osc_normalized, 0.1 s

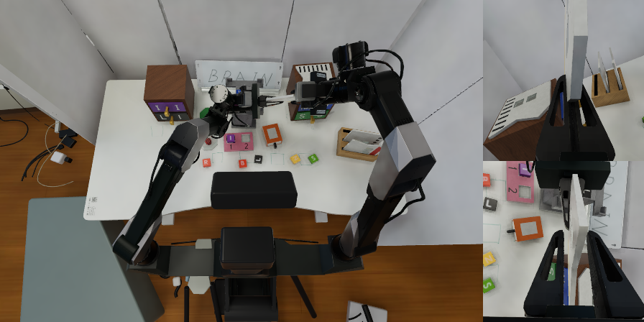R 386 -149 343, 33 64 -69, 90 1 44, 24. L 429 -116 255, -9 -97 20, -90 -1 -43, 6. Camera -10 8 983, 32 0 -95, -2 -100 0

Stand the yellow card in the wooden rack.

[0.000, 0.002, -0.004, 0.000, 0.000, 0.000, 0.51, 0.000, 0.000, 0.000, 0.000, 0.000, 0.000, 1.00]
